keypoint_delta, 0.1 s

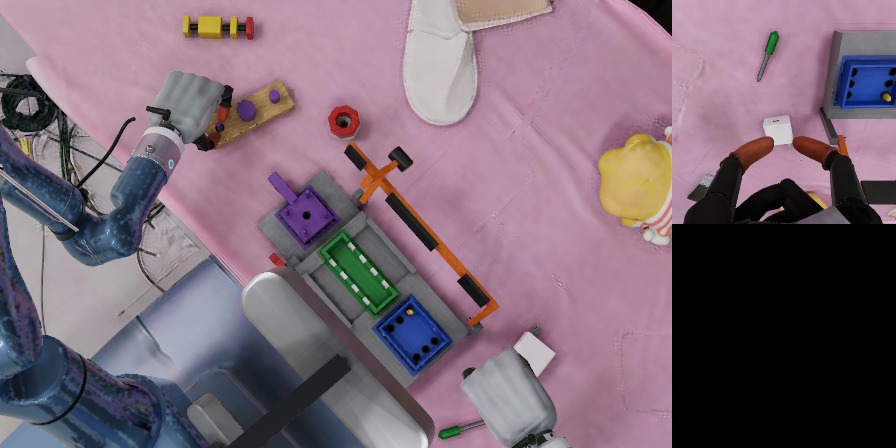R 204 1236 -32, 21 96 17, -65 1 76, 19, tips 28 106 111, 23 121 137, 4 69 73, -14 77 68, -33 79 67. L -171 1341 348, 23 97 -10, 30 3 95, 18, tips -18 97 113, -2 113 146, 7 71 81, 25 77 72, 45 80 77. Camera 1374, 0 99 15, 100 0 0

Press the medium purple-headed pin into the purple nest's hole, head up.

R500500500504500496496500505t500500500i500500500r500500500 L499495500503500507499499494t500500500i500500500l500500500
